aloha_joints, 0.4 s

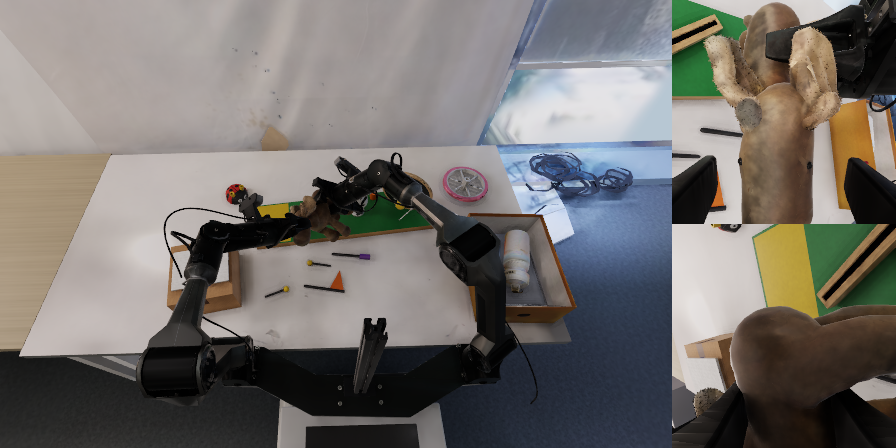R joints 35 117 -103 41 54 25, 363 93 204, 10 69 -71, -7 -71 -70, 44. L joints 1 63 -44 -61 54 24, 264 152 247, 48 -68 -56, -11 -68 73, 74. Camera -196 46 966, 55 1 -84, 0 -100 -1
[0.011, 1.106, -0.764, -1.057, 0.949, 0.424, 0.75, 0.618, 2.044, -1.805, 0.713, 0.949, 0.433, 0.45]

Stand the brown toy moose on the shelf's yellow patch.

[-0.049, 1.191, -0.747, -1.135, 0.874, 0.521, 0.76, 0.618, 2.044, -1.805, 0.712, 0.949, 0.433, 0.00]
